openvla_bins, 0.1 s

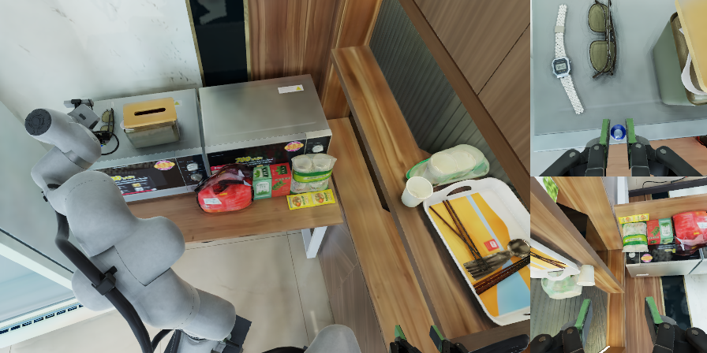R 286 297 654, 4 -28 96, -100 1 4, 57. L -564 -117 1173, -5 4 100, 99 -11 5, 17. Camera 1331, 0 -52 -85

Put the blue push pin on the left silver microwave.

128 128 128 128 128 128 168 125 128 137 128 126 124 1
